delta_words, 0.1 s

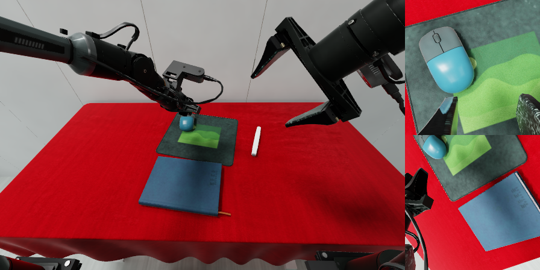R 130 152 252, -44 82 36, 55 56 -62, 100. L -64 303 432, 27 78 57, 87 6 -49, 44. Camera 449, -1 70 71, 100 1 0

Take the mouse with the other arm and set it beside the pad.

L left 3 down 33 away 14 tipnear 1 ccw 10 tipright 1 open 39
